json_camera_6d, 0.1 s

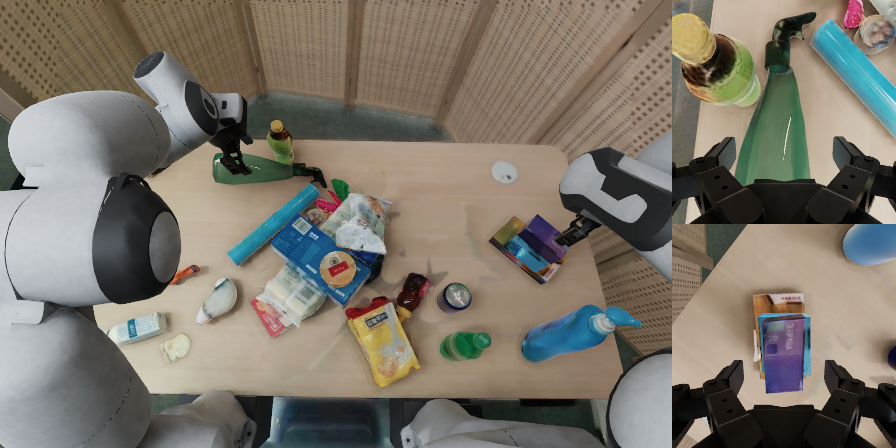R 499 9 771, 1 38 93, -74 62 -25, 72. L -225 -172 936, 33 34 88, 6 92 -38, 85. Camera 920, 0 -38 -93
{"right": {"position": [0.499, 0.009, 0.771], "rotation": [0.668, 0.688, -0.284, -0.744, 0.621, -0.245], "gripper": 0.072}, "left": {"position": [-0.225, -0.172, 0.936], "rotation": [0.941, -0.184, -0.285, 0.064, 0.922, -0.382], "gripper": 0.085}}

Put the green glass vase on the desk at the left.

{"right": {"position": [0.499, 0.009, 0.771], "rotation": [0.668, 0.687, -0.285, -0.744, 0.622, -0.246], "gripper": 0.072}, "left": {"position": [-0.223, -0.174, 0.946], "rotation": [0.938, -0.186, -0.294, 0.064, 0.923, -0.380], "gripper": 0.085}}
